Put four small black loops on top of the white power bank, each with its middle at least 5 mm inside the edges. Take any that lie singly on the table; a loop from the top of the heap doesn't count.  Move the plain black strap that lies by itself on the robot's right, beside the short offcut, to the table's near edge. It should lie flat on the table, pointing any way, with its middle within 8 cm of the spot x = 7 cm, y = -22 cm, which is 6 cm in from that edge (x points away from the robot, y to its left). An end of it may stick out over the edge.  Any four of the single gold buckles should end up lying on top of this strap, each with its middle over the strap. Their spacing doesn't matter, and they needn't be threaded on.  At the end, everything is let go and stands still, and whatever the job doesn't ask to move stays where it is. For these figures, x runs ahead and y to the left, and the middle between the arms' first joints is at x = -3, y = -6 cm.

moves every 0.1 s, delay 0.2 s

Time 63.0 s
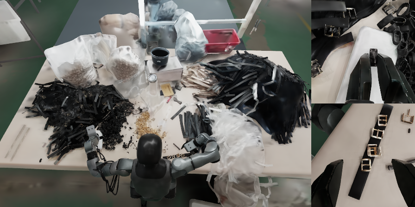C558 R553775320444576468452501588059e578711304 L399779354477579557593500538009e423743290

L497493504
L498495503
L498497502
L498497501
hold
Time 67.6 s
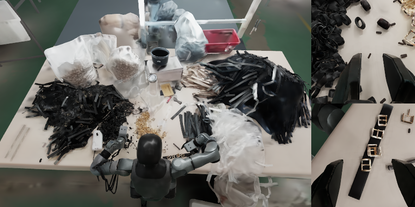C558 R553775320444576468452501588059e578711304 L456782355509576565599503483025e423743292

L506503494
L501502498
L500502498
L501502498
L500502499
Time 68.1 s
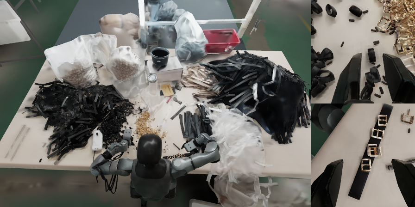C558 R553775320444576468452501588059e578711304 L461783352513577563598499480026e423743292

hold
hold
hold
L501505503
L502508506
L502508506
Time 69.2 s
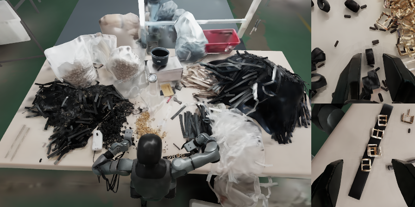C558 R553775320444576468452501588059e578711304 L462788353513577562598498481026e424746293

L499504501
L499502501
L500501501501501501481
L500501501501501501481
L500500500500500501491
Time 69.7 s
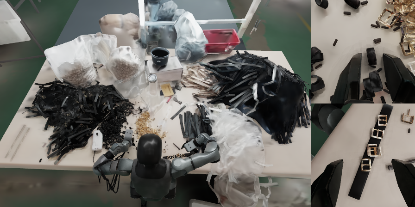C558 R553775320444576468452501588059e578711304 L462789353513577562598499481016e425747293

hold
L500494500
L501488500
L501482500
L501480501
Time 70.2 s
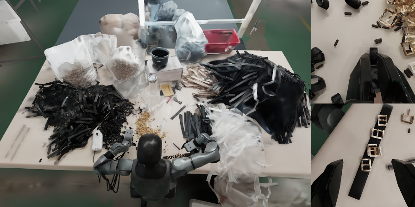C558 R553775320444576468452501588059e578711304 L461789353512578562598500481009e425747293

L501486501
L501492501
L501497501
L500497501
L500498501
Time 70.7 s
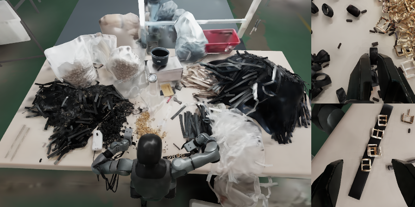C558 R553775320444576468452501588059e578711304 L462784353513578562598500480009e423744294

L500498501
L500498501
L500498501
hold
hold
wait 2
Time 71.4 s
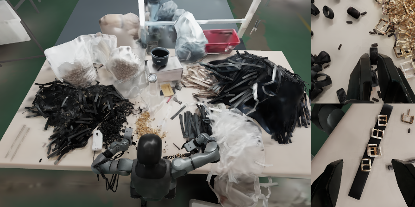C558 R553775320444576468452501588059e578711304 L462783353513577562598500481009e423744294

L497500502e500500498
L489498507502498501500e500500497
L476496514504495502500e500501495
L463494519505492504500e500501493
L448491522506489505500e500502493
L437490520505487506500e500502492
L426489513503484506500e500502490
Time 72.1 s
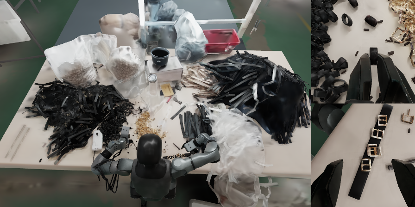C558 R553775320444576468452501588059e578711304 L452781358506575566599503487009e423744292

L420488505501481504500e500501490
L418490493500479502500e500501488
L420491484499478500500e500501488
L427494475498478498500e501501488
L436495471498480495500e501500490
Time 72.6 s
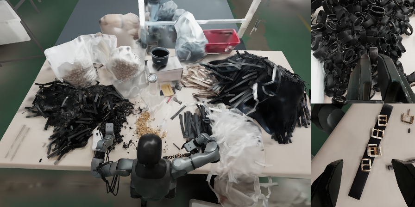C558 R553775320444576468452501588059e578711304 L420778360486574566599506514009e423745288

L448498470498482494500e501500491
L460498474498485495500e500499493
L475500481498490497500e500499495
L487501488499495499500e500500497
L493501494
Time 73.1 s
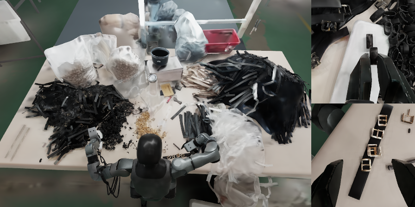C558 R553775320444576468452501588059e578711304 L400777350477577560593499536009e424745285

L496502496
L497501497
L497501497
L497501497
L498501498
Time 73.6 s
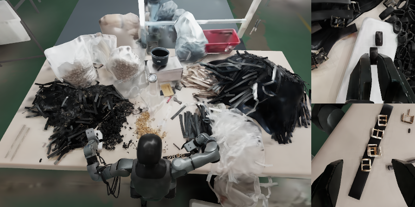C558 R553775320444576468452501588059e578711304 L399777349477577560593499538009e424745284

hold
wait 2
L502503503
L504505506
L505507508
L503508505
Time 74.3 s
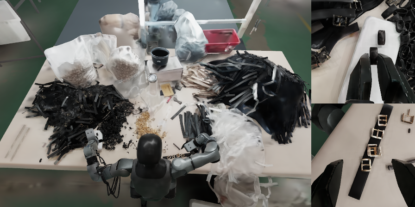C558 R553775320444576468452501588059e578711304 L399777349476577559593499538009e424745284

L501509502
L501508500
L500507500
L501507500
L501505501
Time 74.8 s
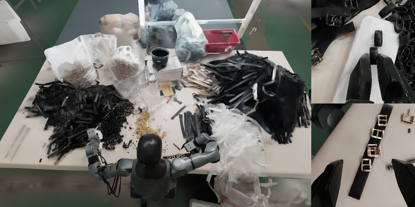C558 R553775320444576468452501588059e578711304 L400780350476577559592500538009e425747285

L501504500499500500511
L500503500499500500511
L501496500500500500507
L501489501
L501485501500500499517
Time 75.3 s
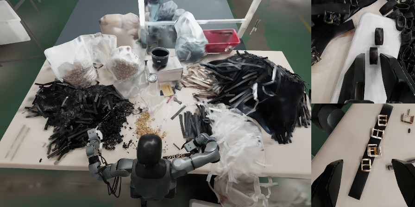C558 R553775320444576468452501588059e578711304 L400781350476577559592500538019e425747285

L502485503501501499517
L502491502500501499510
L502496501e497494499
L503498502e498495498
L502499502
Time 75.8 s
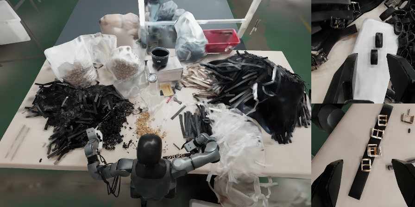C558 R553775320444576468452501588059e578711304 L399777350475577558592501538036e424746286

L503500503
L502500502
L502500501
L502500501
hold
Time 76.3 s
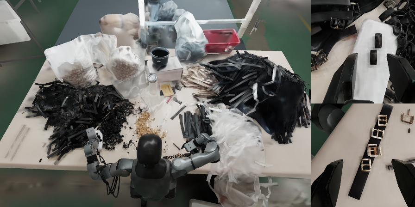C558 R553775320444576468452501588059e578711304 L400777350476578558592500538036e423744285

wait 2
L502500503501501500500e500501501
L509502509501505499500e500501504
L519503518502511498500e501502509
L530505526502517498500e501503514
L538506532503522499500e501503517
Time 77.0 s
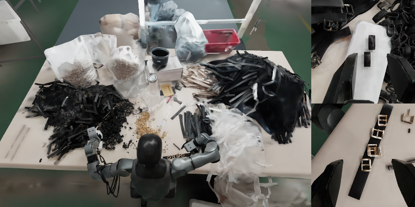C558 R553775320444576468452501588059e578711304 L404777353481577561594497533036e423745287

L547507534503526500500e502503520
L554505533503530501500e502502522
L561505530502534501500e503501524
L562504524501536502500e503499525
L561505516500536504500e504498524
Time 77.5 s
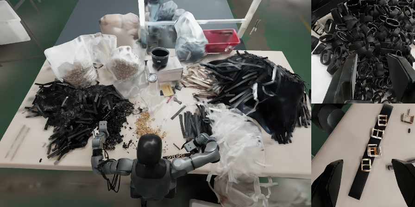C558 R553775320444576468452501588059e578711304 L426778368511573568599493492036e424746296

L558504509499535505500e504497522
L552504503498534506500e504496521
L544504499498531506500e504495518
L534504496498526506500e503495514
L525504495498520505500e503496511
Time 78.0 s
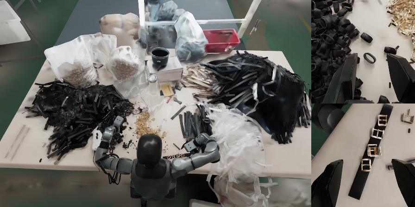C558 R553775320444576468452501588059e578711304 L451778372541574553582496443036e426745305

L515502496499512504500e502498507
L506500499500506503500e501499504
L501498502
L499497503
L499497503
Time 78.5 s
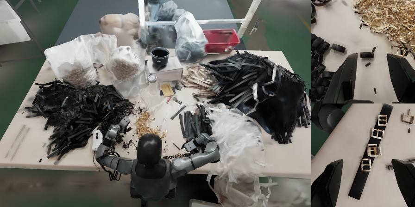C558 R553775320444576468452501588059e578711304 L458780370547577543570497428036e427743308

L499497503
L499497503
L500498502
hold
hold
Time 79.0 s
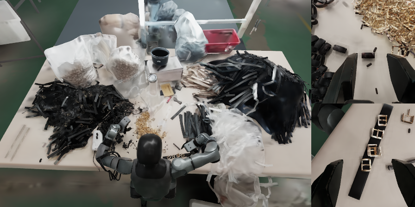C558 R553775320444576468452501588059e578711304 L458779370546577544570499428036e427744309

hold
L501505503500497499500
L501511505500495500500
L500511504500495500500
L498513502500497501500
L499516500
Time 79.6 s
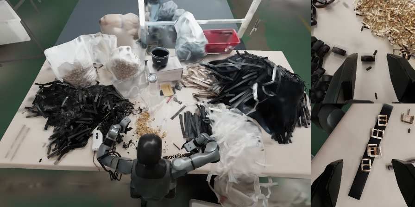C558 R553775320444576468452501588059e578711304 L459781372545576546572498431036e428745309

L499513499
L499514498
L500516498
L500515498
L500511498
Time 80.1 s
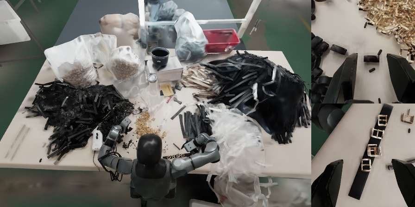C558 R553775320444576468452501588059e578711304 L459786372544576547573499432036e429747308

L499509498
L500508498
L500507498
L501505497499500500479
L501504497499500500479
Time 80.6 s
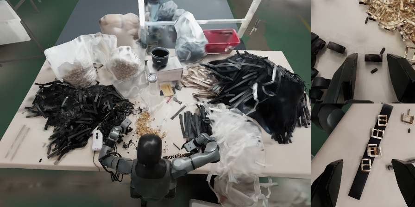C558 R553775320444576468452501588059e578711304 L458789372544576547573499432036e430749308

L501504497499500500488
L501503498499500500493
L501497498499500500493
L501491498499500500493
L501485498
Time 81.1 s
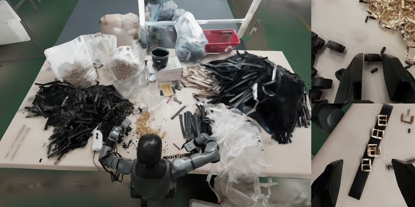C558 R553775320444576468452501588059e578711304 L458789372544577547574500432022e430748308

L501480501
L501479501
L501480501
L501480501
L501480500
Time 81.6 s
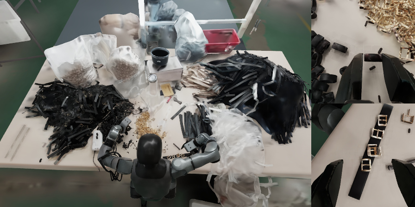C558 R553775320444576468452501588059e578711304 L458783372543578546574500432022e429746309

L501482500
L501488500
L500493501
L500496501
L500496501
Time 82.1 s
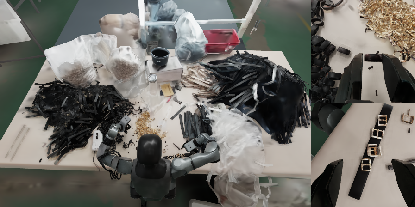C558 R553775320444576468452501588059e578711304 L458778372543578546574500432022e428744310

L500496501
L500497501
L500497501
hold
hold
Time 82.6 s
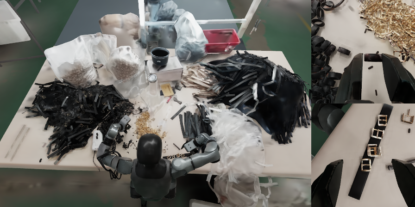C558 R553775320444576468452501588059e578711304 L458777372543577547574500432022e428744310

hold
hold
L498500500e500500499
L494501499500497498490e499502496
L487501498500493498490e498504492
L480502497500489497490e498506488
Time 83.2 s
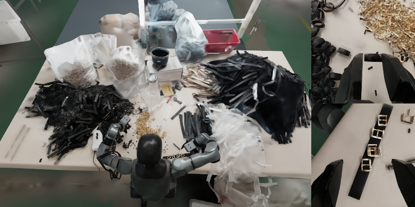C558 R553775320444576468452501588059e578711304 L458777372544577547574499433022e428744309

L474502495500486496490e498508485
L467502493500483495490e497509481
L459501490500480496490e497508478
L452501486500477497490e497507475
L446500481500475498490e497506472
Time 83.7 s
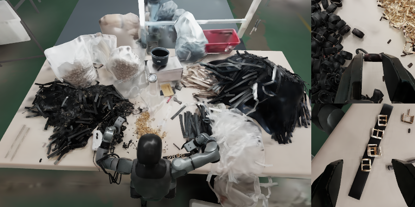C558 R553775320444576468452501588059e578711304 L446778369537575554586493450022e426746302

L443499476500474499490e498504470
L442497471500474501490e498502470
L441495467500475502504e499500470
L444493464500476503490e500498471
L447493463500478504493e500497473
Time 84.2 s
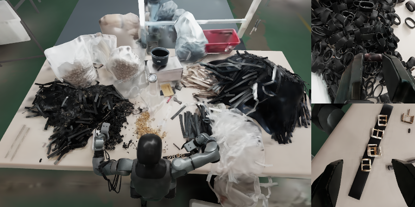C558 R553775320444576468452501588059e578711304 L421779358515576563599492487022e425748290

L453492464499480505493e501496476
L461492468499483505493e501495481
L469493473499486505490e501496485
L480495482499491504490e501497490
L490499489498496502490e500498495
